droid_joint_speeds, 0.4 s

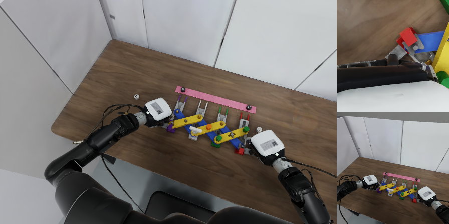R joints -9 -36 29 -31 -68 1 44, 361 -163 30, -1 2 -100, 69 73 1, 20, tips -45 139 166, -42 173 165, -39 122 101, -55 121 97, -76 122 92. L joints -7 46 -22 -22 53 -2 -34, 363 226 30, 0 -3 -100, 68 -73 2, 19, tips 28 138 174, 26 173 173, 27 120 107, 46 120 106, 67 124 106. Camera 56 99 807, 42 13 -90, 31 -95 0

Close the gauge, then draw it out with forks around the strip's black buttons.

[-0.04, 0.01, 0.00, 0.03, 0.02, -0.01, 0.00, 1.00, 0.000, 0.000, 0.000, 0.000, 0.000, 0.000, 0.000, 0.000, 0.000, 0.000, 0.000, 0.000, 0.000, 0.000, 0.000, -0.03, 0.00, -0.01, 0.05, -0.02, -0.04, 0.01, 1.00, 0.000, 0.000, 0.000, 0.000, 0.000, 0.000, 0.000, 0.000, 0.000, 0.000, 0.000, 0.000, 0.000, 0.000, 0.000]
